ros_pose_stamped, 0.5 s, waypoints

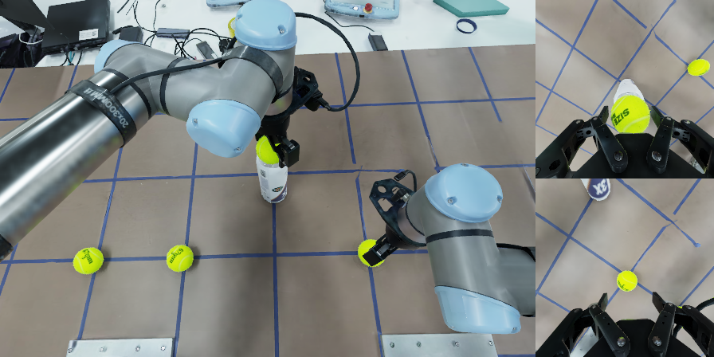R 308 -246 138, 0 0 -100, 59 -81 0, 87. L 495 -4 235, -1 0 -100, -81 -59 0, 82. Camera 178 -12 791, 41 3 -91, -2 -100 -4
right_pose: {position: {x: 0.3078, y: -0.2463, z: 0.1381}, orientation: {x: 0.950, y: 0.312, z: 0.000, w: 0.002}}
right_gripper: {position: 0.0872}
left_pose: {position: {x: 0.4951, y: -0.0038, z: 0.2350}, orientation: {x: 0.892, y: -0.452, z: -0.003, w: 0.001}}
left_gripper: {position: 0.0823}

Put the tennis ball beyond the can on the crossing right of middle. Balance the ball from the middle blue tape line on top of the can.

right_pose: {position: {x: 0.3076, y: -0.2459, z: 0.1387}, orientation: {x: 0.950, y: 0.311, z: 0.003, w: -0.001}}
left_pose: {position: {x: 0.4961, y: -0.0038, z: 0.3146}, orientation: {x: 0.892, y: -0.452, z: -0.002, w: 0.000}}
left_gripper: {position: 0.0875}
